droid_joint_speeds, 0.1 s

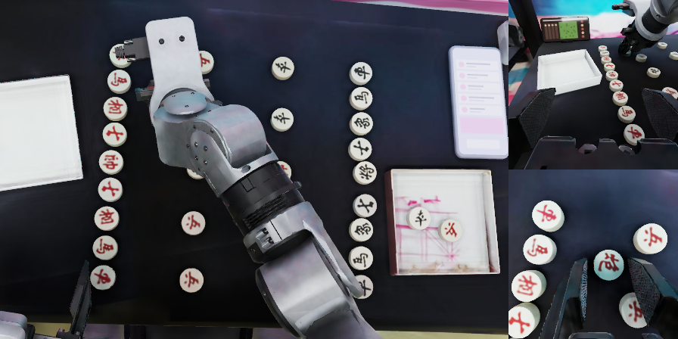R joints -64 7 20 49 46 50 -34, 378 36 12, 54 13 -83, 23 -97 0, 35. L joints 53 18 -9 -42 -7 -7 -1, 164 147 92, 95 -12 -29, -13 -99 -1, 82. Camera 142 9 701, 20 -10 -97, 4 -99 11

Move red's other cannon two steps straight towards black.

[-0.01, 0.00, 0.00, 0.01, 0.00, 0.00, 0.00, 0.59, 0.00, 0.00, 0.00, 0.00, 0.00, 0.00, 0.00, 0.00]
